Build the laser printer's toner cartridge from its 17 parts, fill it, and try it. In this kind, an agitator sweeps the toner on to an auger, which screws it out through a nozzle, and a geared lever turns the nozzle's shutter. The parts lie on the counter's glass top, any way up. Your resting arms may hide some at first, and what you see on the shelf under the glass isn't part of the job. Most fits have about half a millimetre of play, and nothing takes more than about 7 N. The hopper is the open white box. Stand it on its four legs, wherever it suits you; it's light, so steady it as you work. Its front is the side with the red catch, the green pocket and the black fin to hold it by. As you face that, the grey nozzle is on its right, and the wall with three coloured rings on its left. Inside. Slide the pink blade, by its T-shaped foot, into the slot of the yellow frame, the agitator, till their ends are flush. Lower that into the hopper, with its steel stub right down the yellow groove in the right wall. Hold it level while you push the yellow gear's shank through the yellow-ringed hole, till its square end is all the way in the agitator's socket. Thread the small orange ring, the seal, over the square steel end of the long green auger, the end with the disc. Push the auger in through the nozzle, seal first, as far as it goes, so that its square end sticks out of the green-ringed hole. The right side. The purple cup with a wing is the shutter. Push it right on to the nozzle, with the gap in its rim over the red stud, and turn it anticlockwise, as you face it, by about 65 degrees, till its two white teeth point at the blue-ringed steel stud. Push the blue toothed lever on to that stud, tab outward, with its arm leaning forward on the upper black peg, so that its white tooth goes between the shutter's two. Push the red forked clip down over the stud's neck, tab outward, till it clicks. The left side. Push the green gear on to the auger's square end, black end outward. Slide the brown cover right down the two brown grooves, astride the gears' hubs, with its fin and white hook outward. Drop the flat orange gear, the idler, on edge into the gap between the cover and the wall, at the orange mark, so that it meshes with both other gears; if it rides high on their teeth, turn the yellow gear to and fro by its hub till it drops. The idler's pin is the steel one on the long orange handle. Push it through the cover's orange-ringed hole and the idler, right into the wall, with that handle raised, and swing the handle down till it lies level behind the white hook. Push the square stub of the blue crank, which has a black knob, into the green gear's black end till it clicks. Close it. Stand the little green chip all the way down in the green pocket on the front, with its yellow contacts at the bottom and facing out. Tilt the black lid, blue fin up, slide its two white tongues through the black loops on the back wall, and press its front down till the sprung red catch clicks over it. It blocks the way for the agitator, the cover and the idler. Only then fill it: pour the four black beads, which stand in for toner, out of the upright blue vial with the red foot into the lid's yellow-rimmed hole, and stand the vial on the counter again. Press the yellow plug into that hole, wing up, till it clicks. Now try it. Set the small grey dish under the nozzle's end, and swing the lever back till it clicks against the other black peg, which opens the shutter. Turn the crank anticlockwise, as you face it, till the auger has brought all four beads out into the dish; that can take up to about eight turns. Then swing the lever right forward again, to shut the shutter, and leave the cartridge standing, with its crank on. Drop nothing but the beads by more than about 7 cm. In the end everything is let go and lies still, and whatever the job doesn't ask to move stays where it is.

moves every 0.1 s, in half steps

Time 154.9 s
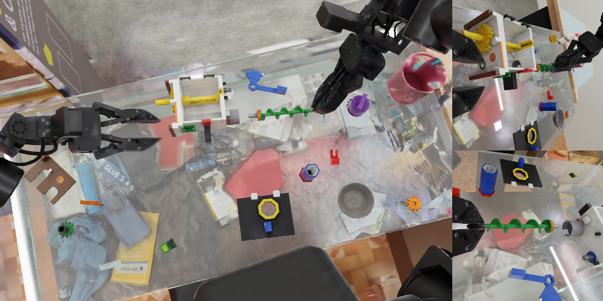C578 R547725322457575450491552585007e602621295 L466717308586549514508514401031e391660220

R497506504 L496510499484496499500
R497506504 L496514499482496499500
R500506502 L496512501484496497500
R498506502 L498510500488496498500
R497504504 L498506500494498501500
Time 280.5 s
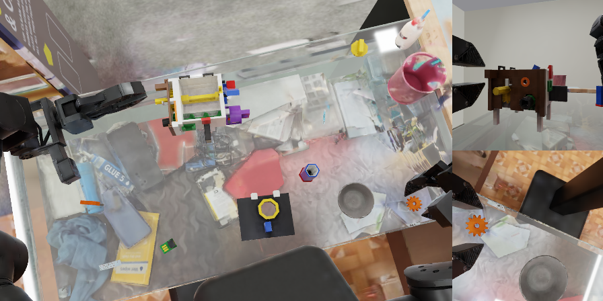C578 R599735276480597484438500579047e631600248 L457715329593500538500600501021e411671248

R493516493
R495516493
R495512493
R497506495
R497502495
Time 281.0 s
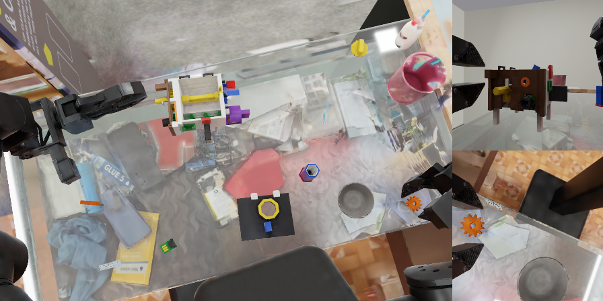C578 R599737275479596484438500579047e632602249 L457715329593500538500600501021e411671248

R499502496
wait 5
R498500500500500500460
R500500500500500500460
R500500500500500500463
R500500500500500500470
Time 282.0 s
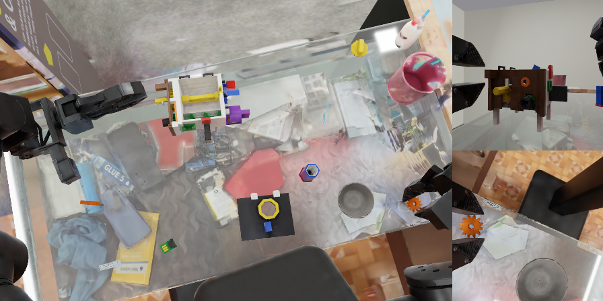C578 R599737275479596484438500579032e632601249 L457715329593500538500600501021e410671247

R500500500500500500470
R500500500500500500470
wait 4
R496470499 L511488484497502506494
R494440501 L524478468491504513494
R499454506 L509480473495502507495
R474470509499506506490 L507486475497500506500
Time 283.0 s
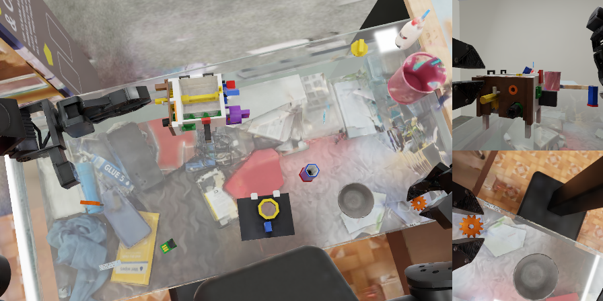C578 R597730274478596483439500579032e629596246 L461711325593507536494600497016e404670240

R444470508494512511490 L517488475494502509500
R437466512494512511490 L516482470494504509500
R437468512494514511490 L516484470494504509500
R435472512496514511490 L516484470494502511500
R433474512496512511490 L517484473494502511500
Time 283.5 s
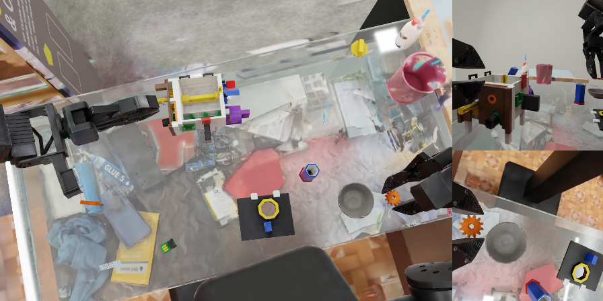C578 R581722277466592481451500587032e628595246 L466707318593517533485599491016e398668232

R456482508497508507490 L510492480497502506500
R454482506497508507490 L510494481497502507500
R439476509494512511490 L515492476494502509500
R429472509493512513490 L518488471494504509500
R456484506497508507490 L512494482497502507500
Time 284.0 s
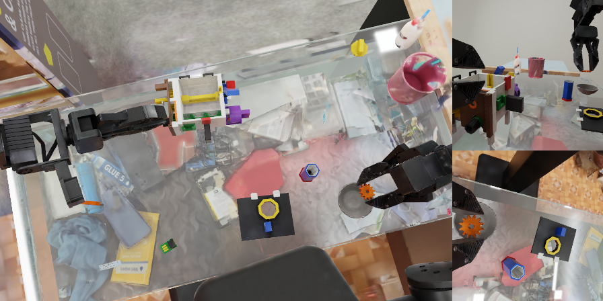C578 R567717279456588481460500592032e629596247 L470705313592524530479597488016e395665227

R455486504497506507490 L512496482497502507500
R439482509494512511490 L517498477494504509500
R427478509493512513490 L519496473494504511500
R455486504497506507490 L512496482497502507500
R453492503495504507490e514528513 L510500480497502507500
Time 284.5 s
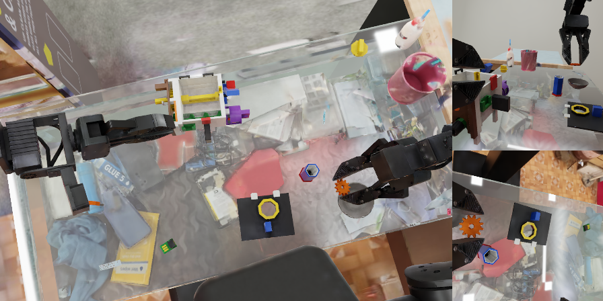C578 R554713280448583481469502595032e630600250 L474704308591532526471594484016e393663224

R435494508492508509490e520544524 L515506476494502509500
R422492505493506513490 L520504471494504511500
R451494503496504509490 L512502482497502507500
R453500503495502507490 L514504482497502506500
R438506506492504509490 L517512477494502509500
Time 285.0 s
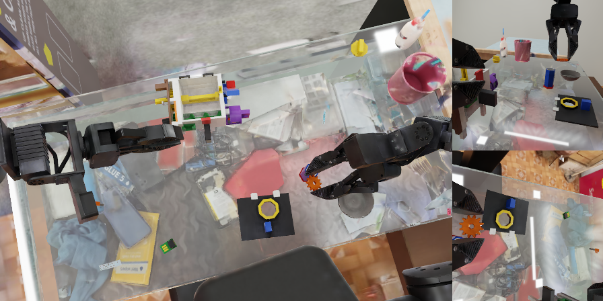C578 R539713282441578479474505596032e634610257 L478706302589540523464591481016e392661221

R423506508492504511490 L520512471494504511500
R450504505495502507490 L512506482497502507500
R450506505495500507490e505568529 L512510482495502505500
R439514509492500509490e486554552 L515516476494502509500
R428516505490502512490 L519518473494504511500
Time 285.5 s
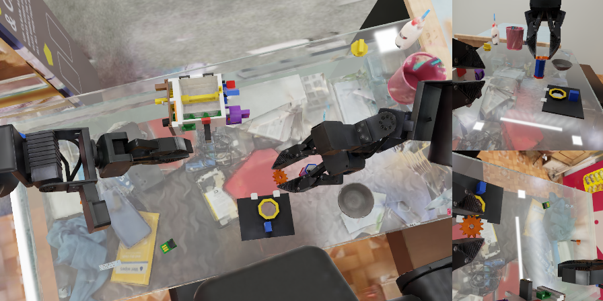C578 R523715285434571477475508597032e633625268 L482709296586548519456587477016e391660220

R458518498493500505490 L514510482497502506500
R460518496493498503490 L514510482497502506500
R440516505492500509490 L515516476494502509500
R436520504493500507490 L519518473492504509500
R457518500493500503490 L512512482495502505500
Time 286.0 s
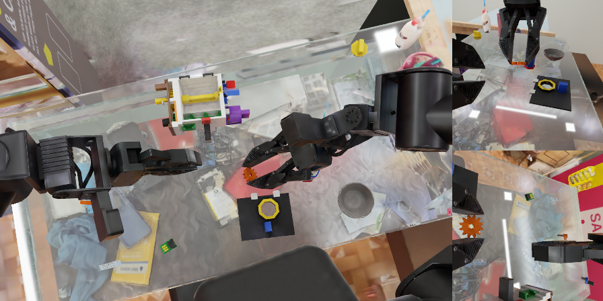C578 R510719286430566473476513596032e621624283 L486712291583554514450583475016e391660219

R463512501495498505490 L511510486497502506500
R462510505495500505490 L511510486497502506500
R467510502495500503490 L511508486497502506500
R473508501497500504490 L508508489
R477506502 L506504491498502502500
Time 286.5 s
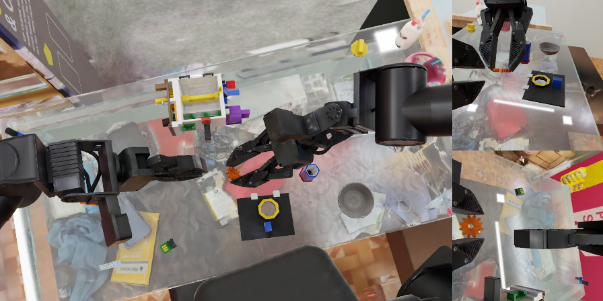C578 R502721287427562472475515596032e614626289 L489715289581558512447580474016e391660219

R481504503498500502490 L505506493
R484502501 L505506493497500504500
R485504501498500502490 L503504493
R485502501 L503502493
R485502503498500502490 L503504494500500502500
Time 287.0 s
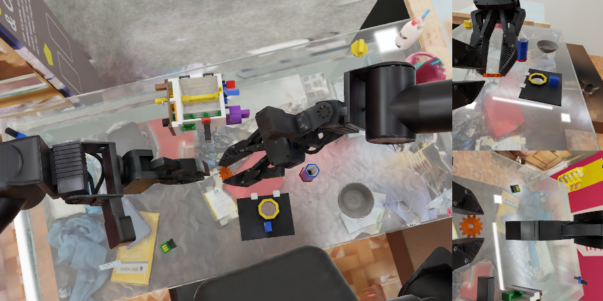C578 R498722287426561471475516596032e611628292 L490715287580559511445579473016e391660219

R487500502 L503506494
R494500501 L501504496
hold
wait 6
L510510502
L518516501
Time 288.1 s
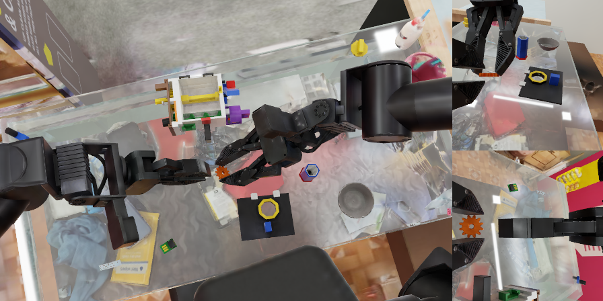C578 R497722287426561470475517595032e609628293 L491717287579560511444579473016e391661220

L522516500
L520514500
L516510501498500500500
L514508501
L512508500
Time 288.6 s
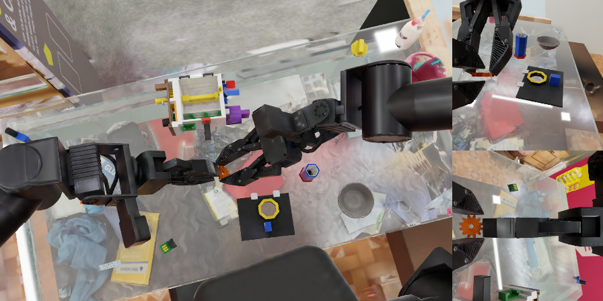C578 R497722287426561470475517595032e609628293 L495720288579560511445578472016e392663222

L512510500
L514508501
L510504500
L506502499
hold
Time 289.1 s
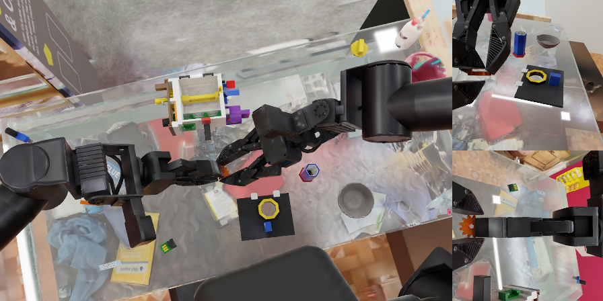C578 R497722287426561470475517595032e609628293 L496722288579560511444578472016e393664223

hold
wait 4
L500500500500500500484
L500500500500500500484
L500500500500500500490
L498500500500500500495
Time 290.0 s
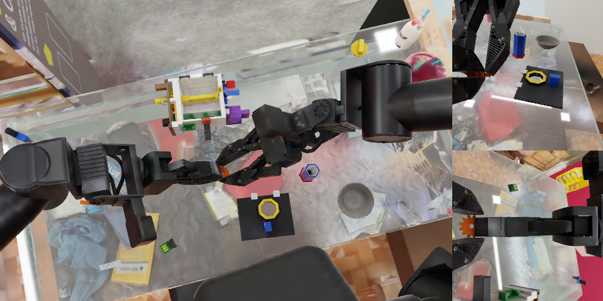C578 R497722287426561470475517595032e609628293 L497721288579560511445579472005e393664223

L500500500500500500495
L500500500500500500495
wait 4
R500500500500500502514
R500500500500500502509
R500500500500500500507
hold
hold
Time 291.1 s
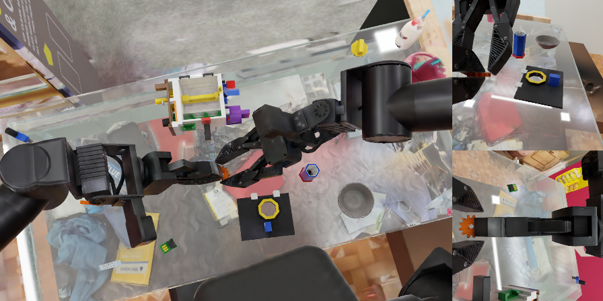C578 R497722287426560470475517595039e610628292 L497721287579560511445578472006e393664223

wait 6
R523482508
R544464516
R531474518
R508490510
hold
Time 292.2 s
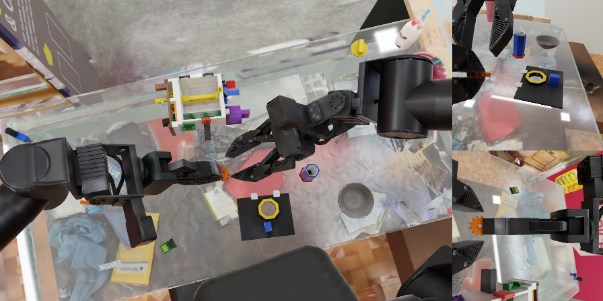C578 R502717290426560470475517595039e615626288 L497721287579560511445578472006e393663223

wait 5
L486474518505500517495
L471446533508502532495
L471422545514504535495
L471422547515504538495
L473426544513504537495
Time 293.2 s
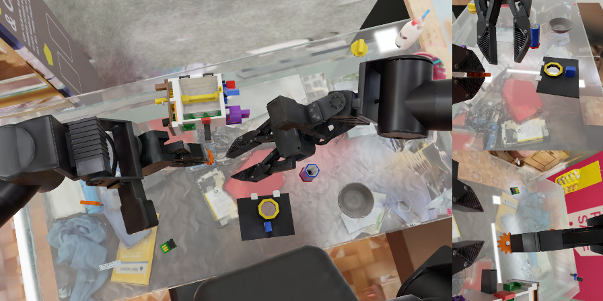C578 R502717290426560470475517595040e615626288 L489709295559580514424560477006e393656229

L473430544513502537495
L473448544513504537495
L475462544513504537494e523478549
L473482546513502537495e527486550
L476494542511504537495
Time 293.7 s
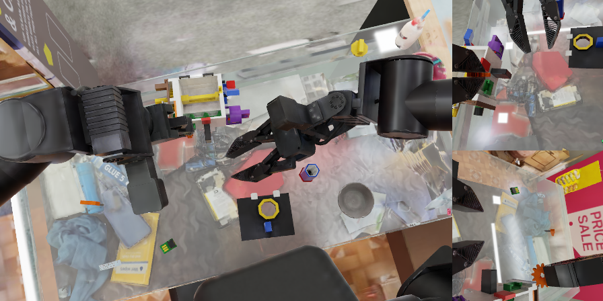C578 R502717290426560470475517595040e615626288 L480701306528593522407532484006e398649240

L477504536510504534495
L482508531509502528495
L485508524506502523495
L493504515502502513495
L493504513502502511494
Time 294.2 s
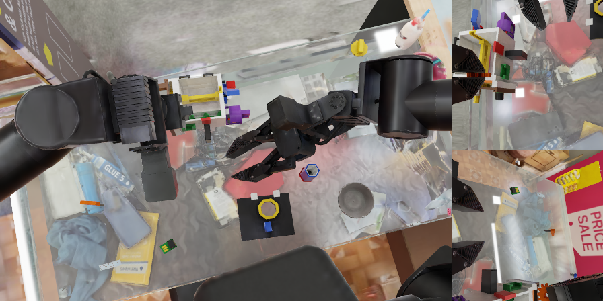C578 R502717290426560470475517595040e615626288 L476702312509596526402513487006e403646248

L489506514504500513494
L492506511504500511494
L492504511502500511495
L492504511502500511495
L494504511504502511495
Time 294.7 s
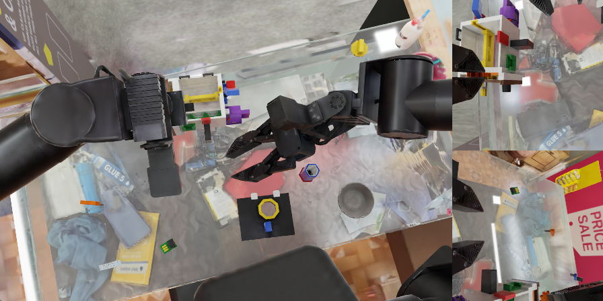C578 R502717290426560470475517595040e615626288 L474704315500596529401503487006e405645250

L492504511502502511494
L497502506e505484507
Le502484502
hold
hold
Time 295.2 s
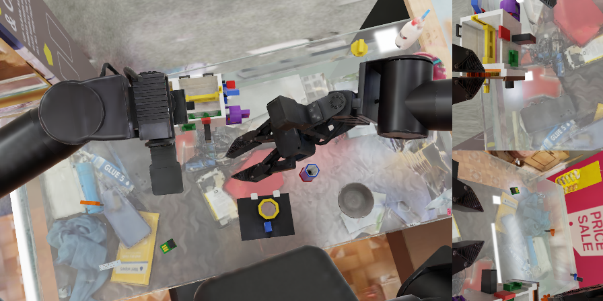C578 R502717290426560470475517595040e615626288 L473704316496595530401500488006e406644251

hold
hold
L502508500504500501495
L502514500507500503494
L501518496
L501516496
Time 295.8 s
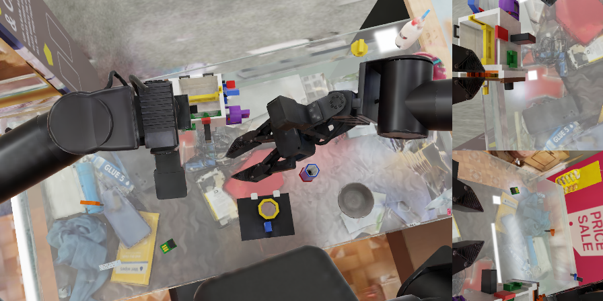C578 R502717290426560470475517595040e615626288 L473706316495594533401499488006e406644251

L498514500
L498514500
L498514500
L498514500e498494498
L498514500e498494498
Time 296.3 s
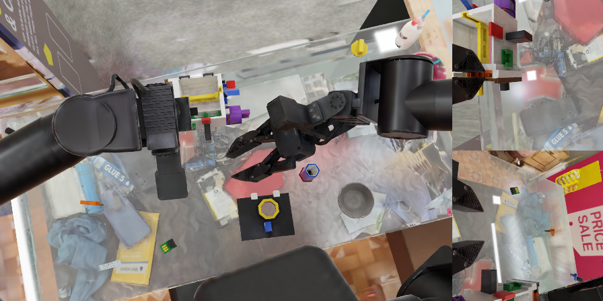C578 R502717290426560470475517595040e615626288 L473710316495594533401499488006e406645251

L498510500
L498506500
hold
hold
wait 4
L500500500500500500514
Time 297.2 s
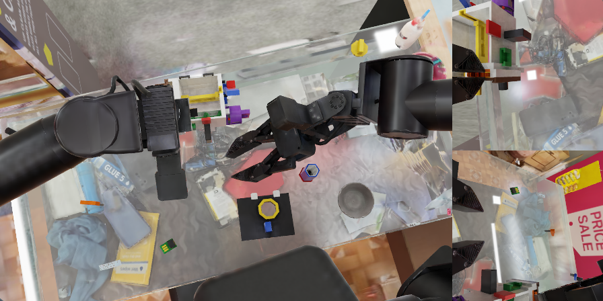C578 R502717290426560470475517595040e615626288 L473711316495594533401499488006e406645251

L500500500500500500507
L500500500500500500505
hold
hold
hold
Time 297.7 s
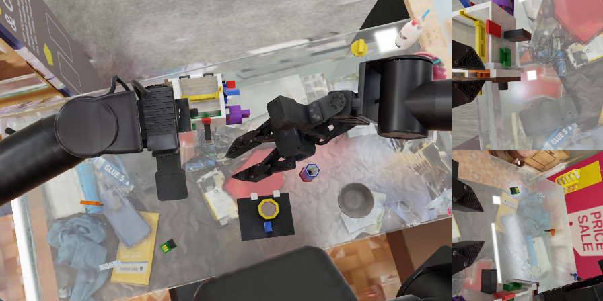C578 R502717290426560470475517595040e615626288 L473711316495594533401499488013e405645251

hold
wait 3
L500474490500502500510
L500448478500504498510
L484458477504518499508
L470486474504532499500
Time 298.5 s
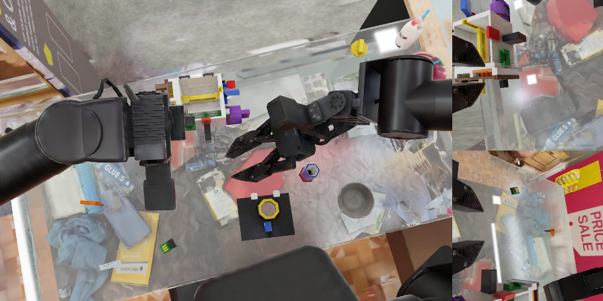C578 R502717290426560470475517595040e615626288 L472705311499594533400500499022e402642247

L462504473502534498500
L462506474503534496500
L462508474503534496500
L460510474505534497500
L462512473503534496500
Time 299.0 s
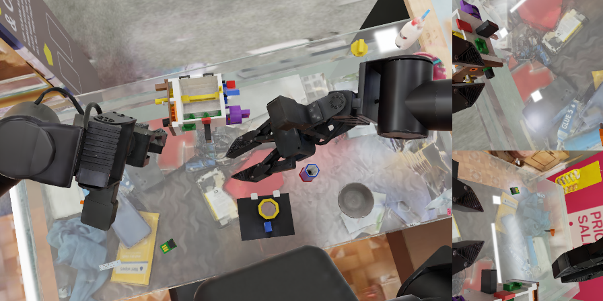C578 R502717290426560470475517595040e615626288 L464708303514593534405503533022e395643236

L463512471502532498500
L462510474502532498500
L465510471503534496500
L465510471503534496500
L467512469503536496500
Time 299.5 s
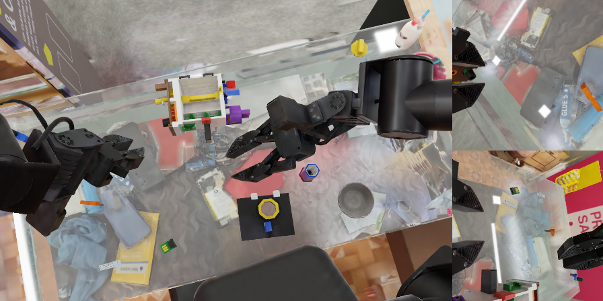C578 R502717290426560470475517595040e615626288 L455711296527592529421503562022e391645226

L467512469503536496500
L468514465503534496500
L467514461500536498500
L467516459500538498500
L465518459500538498500
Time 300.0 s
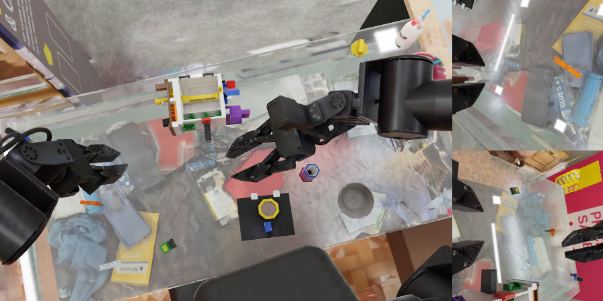C578 R502717290426560470475517595040e615626288 L447713289538590521447503585022e387647211

L462520456500534498500
L462518462500534498500
L460518462500534498500
L462518466500532498500
L460518466500532498500
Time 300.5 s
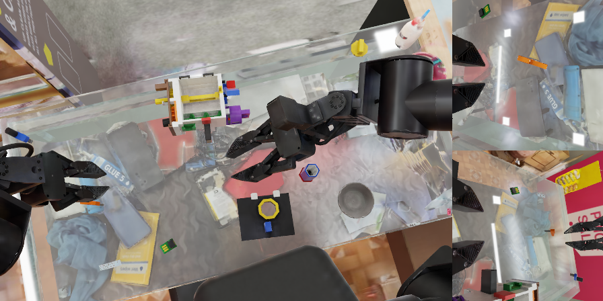C578 R502717290426560470475517595040e615626288 L439717280545589508479502598022e386645197

L475512481500518498500
L477512483500514498500
L479510482500522498500
L473512481500518500500
L483506491500510500500
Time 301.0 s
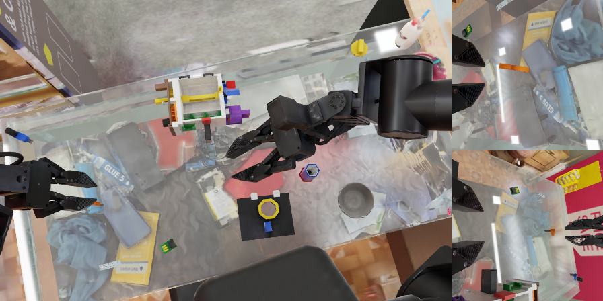C578 R502717290426560470475517595040e615626288 L433719275547588501496501600022e387645193

L487506491500508498500
L489506492500510498500
L486506489500510500500
L487504491500510500500
L487506491500508500500
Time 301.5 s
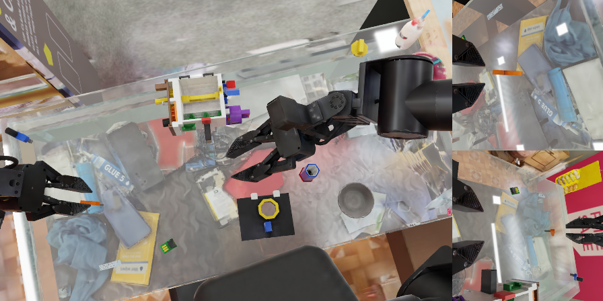C578 R502717290426560470475517595040e615626288 L431720273548588497506501600022e387645192

L489506494500508498500
L491504494500506498500
L494502499
hold
hold
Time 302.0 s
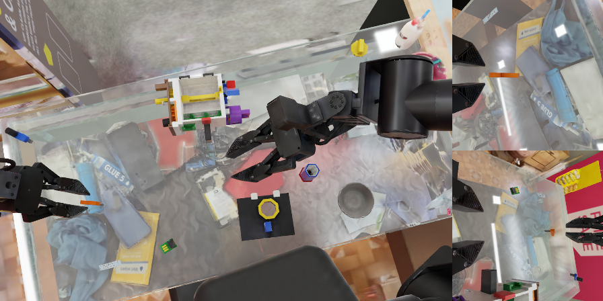C578 R502717290426560470475517595040e615626288 L430721272548587495510500600022e387646192

hold
L496518501
L496532501
L500534498500500502500
L504528499
L508522500
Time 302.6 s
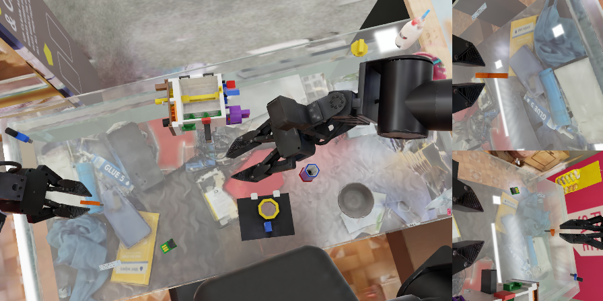C578 R502717290426560470475517595040e615626288 L429727272547588495510500600022e387647193

L508518500
L504514501
L506512501
L508512501
L508512501
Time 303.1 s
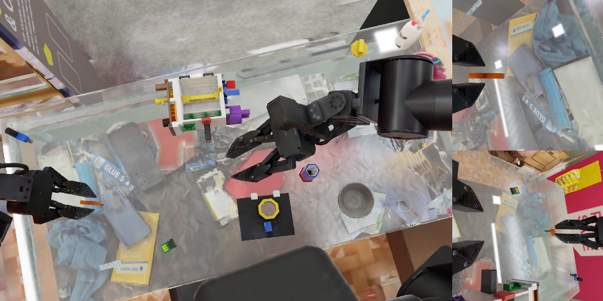C578 R502717290426560470475517595040e615626288 L430731272547588495510500600022e387647194

L508512501
L506506501
hold
hold
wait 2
L500500502500500500477
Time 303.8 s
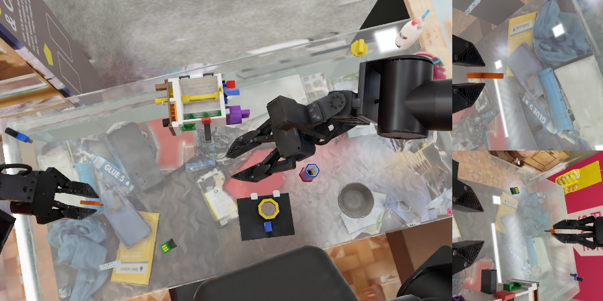C578 R502717290426560470475517595040e615626288 L431732272547588495510500600019e387648194

L500500502500502500477
L500500502500500500485
L500500500500500500493
L500500500500500500493
L500500500500500500493
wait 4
R504498503500500500509 L502470502500498498493
R507496505500502502509 L501440504501498496493
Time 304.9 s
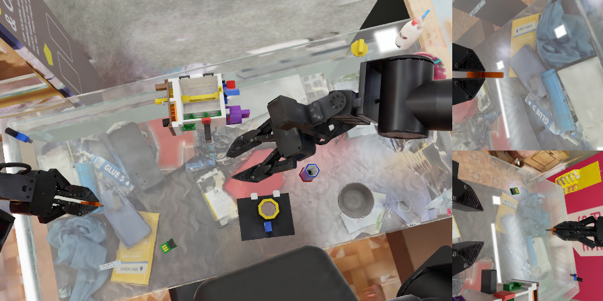C578 R503717290426560470475517595044e615626288 L432728271549587494509501600007e387647194

R505498505500502500507 L497452507
R505498505 L502466521502488488493
R505494507 L513466529501476476493
R506494509 L509468540501472474493
R508496512500502502500 L507474538501472474493
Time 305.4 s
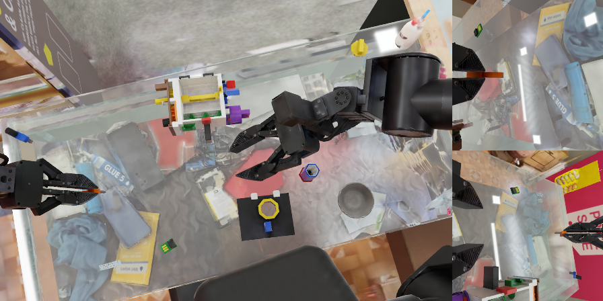C578 R504716291426560470475517595048e617626287 L435719278563578504493500600007e387646192

R508496510 L509476536501472472493
R508496510 L510480532499472471493
R506494511 L508480532499472473493
R508494512500502500500 L510480532499474473493
R508496512 L510480532499474471493
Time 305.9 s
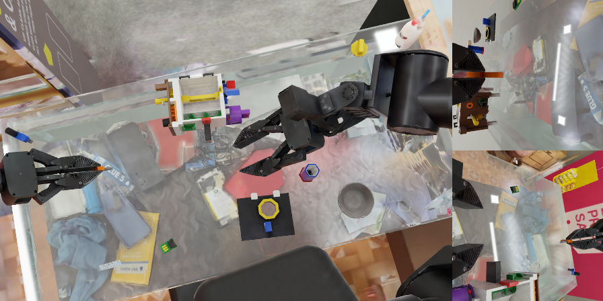C578 R506715293425559471476517596048e619626286 L438712287578558522469505595007e387646192

R508496510 L510480532499474471493
R508494510500502502500 L508482532499472473493
R508494512 L508482532497472473493
R506496511 L507484528497472473493
R506496511 L505484529497472475493
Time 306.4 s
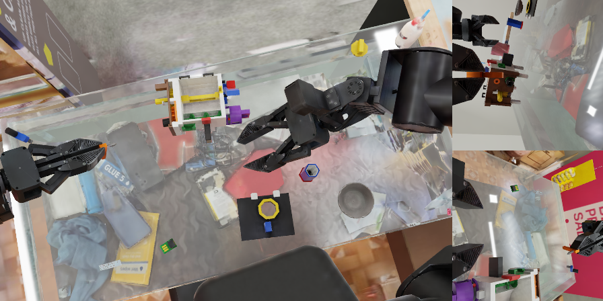C578 R507713295424558471477517596048e620626284 L441706297582538543448517584007e387647190

R508494510498502500500 L503486527494472477493
R508494512 L503484527492472476493
R508494512 L501488525492472476493
R508496512500502502500 L499490524492470476493
R506496511 L497492524488470477493
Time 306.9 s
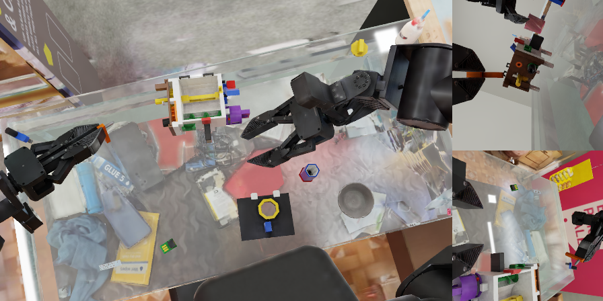C578 R509712297423558471478518596048e622626283 L441702305574524563433535565007e387647188

R506496509 L496492522488472477493
R508494510 L494492521488472479493
R508494510 L492496521485470481493
R508496512500502500500 L490494520485470481493
R508496512 L488494518485472481493
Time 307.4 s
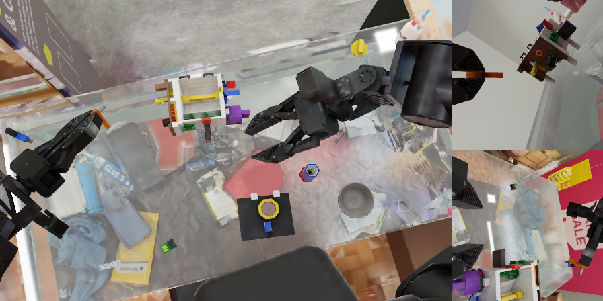C578 R511711299423557471478518596048e623626282 L438701311558521579427556540007e388646186

R508496512500502502500 L484498517483472483493
R508494510 L484498517481472482493
R508496510 L484496517481472482493
R506496511500502500500 L482494519483472484493
R508496512 L482494519483472484493
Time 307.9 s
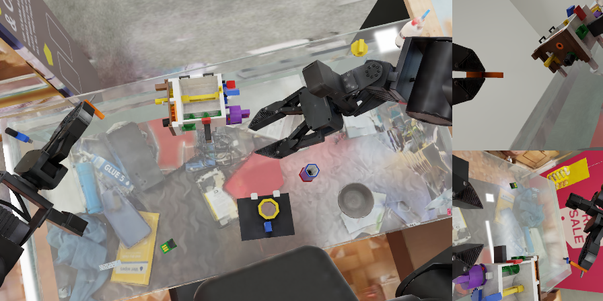C578 R513709301422556472479518596048e624626281 L433701316539528588431572508007e388645185

R508496512 L484494517481474482493
R504498509 L492492511490486490493
R505498507498502502500 L492490511491486492493
R505496507 L488496512486480489493
R505498507 L496492511490484490493
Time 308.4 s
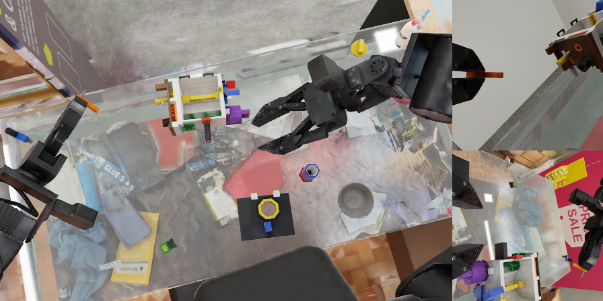C578 R514708303422556472479519596048e625627280 L430702318527537589440578485007e388645185

R505500507 L496492511488484490493
R504498511 L492494511483480484493
R504498509500502500500 L496490509490486490493
R502498509 L499492508488486490493
R504498511500502502500 L497496507481478484493
